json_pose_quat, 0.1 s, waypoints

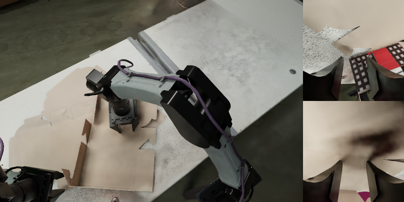R 346 -52 18, -2 0 -100, -42 -91 1, 43. L 292 205 43, 22 -25 -94, 71 -63 33, 43. Camera 99 -1 685, 39 -25 -89, -54 -84 0
{"right": {"position": [0.346, -0.052, 0.018], "rotation": [0.002, 0.977, -0.215, -0.009], "gripper": 0.043}, "left": {"position": [0.292, 0.205, 0.043], "rotation": [0.161, 0.900, 0.402, 0.050], "gripper": 0.043}}

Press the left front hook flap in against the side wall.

{"right": {"position": [0.346, -0.054, 0.015], "rotation": [0.005, 0.976, -0.217, -0.004]}, "left": {"position": [0.294, 0.184, 0.049], "rotation": [0.181, 0.902, 0.389, 0.038]}}
